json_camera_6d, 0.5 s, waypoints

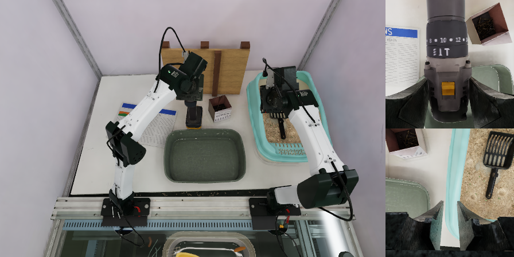R 284 -85 852, -5 -17 98, 99 -11 3, 21. L -5 -130 884, 13 -12 98, 99 7 -12, 52. Camera 949, -3 -51 -86
{"right": {"position": [0.284, -0.085, 0.852], "rotation": [-0.102, -0.979, -0.177, 0.994, -0.109, 0.027], "gripper": 0.021}, "left": {"position": [-0.005, -0.130, 0.884], "rotation": [0.050, -0.991, -0.126, 0.990, 0.066, -0.123], "gripper": 0.052}}

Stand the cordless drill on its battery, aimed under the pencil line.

{"right": {"position": [0.284, -0.085, 0.852], "rotation": [-0.102, -0.979, -0.178, 0.994, -0.108, 0.027], "gripper": 0.022}, "left": {"position": [-0.018, -0.142, 0.885], "rotation": [0.041, -0.981, -0.187, 0.998, 0.050, -0.046], "gripper": 0.010}}
